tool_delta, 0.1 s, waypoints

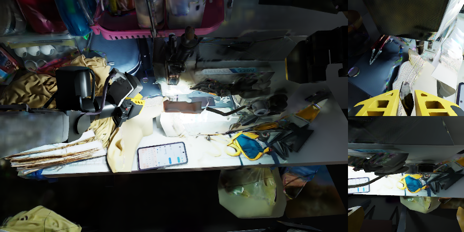R 257 239 233, -4 88 48, 100 0 9, 94. L -84 470 319, 72 46 51, 54 8 -84, 14. Camera 639, 3 87 50, 100 -3 0

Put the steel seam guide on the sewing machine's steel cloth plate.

R500500500500500500501 L509462526488505512497
